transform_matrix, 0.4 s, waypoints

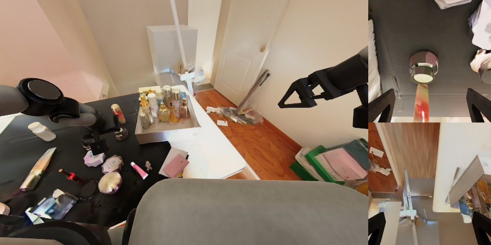R 350 -250 313, 42 19 -89, -41 91 0, 89. L 368 374 131, 32 14 -94, -41 91 -1, 74. Base. Camera 62 60 508, 70 1 -71, 2 -100 1
right matrix: -0.808 -0.413 0.419 0.350 -0.368 0.911 0.188 -0.250 -0.459 -0.003 -0.888 0.313; gripper: 0.089
left matrix: -0.854 -0.409 0.321 0.368 -0.386 0.912 0.136 0.374 -0.349 -0.007 -0.937 0.131; gripper: 0.074
base: 0.000 0.000 0.000

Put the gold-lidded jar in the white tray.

right matrix: -0.808 -0.414 0.419 0.350 -0.369 0.910 0.189 -0.250 -0.459 -0.002 -0.888 0.313
left matrix: -0.913 -0.374 0.164 0.302 -0.369 0.928 0.060 0.360 -0.174 -0.006 -0.985 0.115; gripper: 0.081
